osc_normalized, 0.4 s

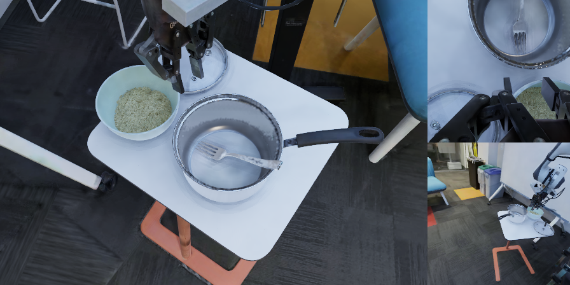R 549 -288 142, 25 12 -96, 71 -70 10, 37. Camera 886 -256 571, -46 1 -89, 3 100 0

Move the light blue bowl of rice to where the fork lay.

[-0.218, -0.129, -0.086, -0.219, 0.082, -0.090, 0.12]
